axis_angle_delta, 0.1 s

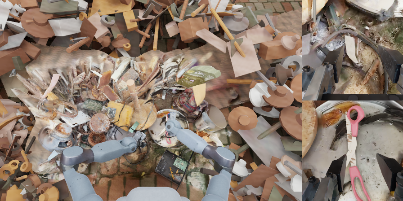R 617 -138 154, 42 -4 -91, -10 -99 -1, 45. L 483 76 115, 33 -25 -91, -59 -80 1, 49. Camera 74 5 1551, 47 1 -88, 0 -100 0

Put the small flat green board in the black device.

right position: 0.0 0.0 0.0; rotation: -0.65 -0.65 0.39 0.1; gripper: 4.6
left position: 2.4 3.2 0.4; rotation: 0.08 -0.68 0.73 0.7; gripper: 5.0
